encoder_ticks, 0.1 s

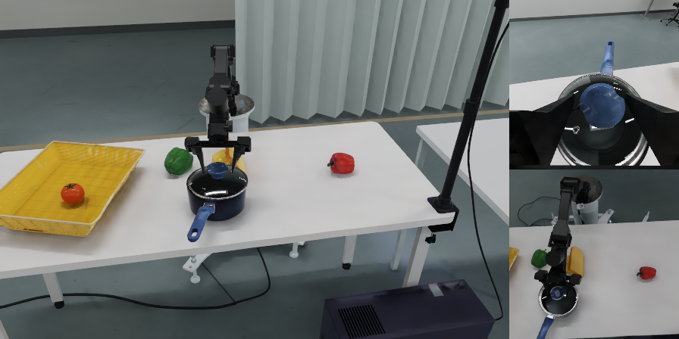R joints -9 133 112 -16 0 0, 632 -99 131, 78 -12 -61, -15 -99 -1, 77. Camera 1706 -176 840, -82 14 -55, 16 99 1
1946,3560,3321,1861,2045,2051,77

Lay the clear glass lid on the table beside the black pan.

1946,3560,3321,1860,2045,2051,67
